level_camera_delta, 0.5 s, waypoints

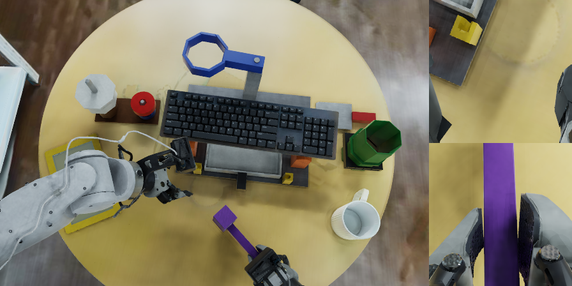R 96 860 5, -53 57 63, 76 0 65, 22. L -75 794 177, 61 77 21, 30 2 -95, 70. Camera 918, 0 95 31, 100 0 0

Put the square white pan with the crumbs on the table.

R627498511500536500478 L615520510498533506501
